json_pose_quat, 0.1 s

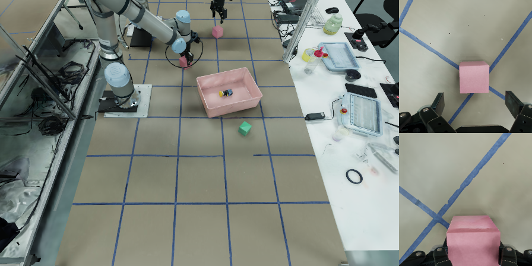R 332 -59 34, 0 0 -100, 65 -76 0, 58. L 553 271 117, 0 0 -100, 60 -80 0, 88. Camera 419 -1153 984, 0 50 -87, 100 0 0
{"right": {"position": [0.332, -0.059, 0.034], "rotation": [0.001, -0.938, -0.346, 0.001], "gripper": 0.058}, "left": {"position": [0.553, 0.271, 0.117], "rotation": [0.001, 0.950, 0.314, 0.000], "gripper": 0.088}}

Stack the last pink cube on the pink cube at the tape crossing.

{"right": {"position": [0.332, -0.059, 0.065], "rotation": [0.001, -0.938, -0.346, 0.002], "gripper": 0.018}, "left": {"position": [0.553, 0.271, 0.109], "rotation": [0.001, 0.949, 0.315, 0.001]}}
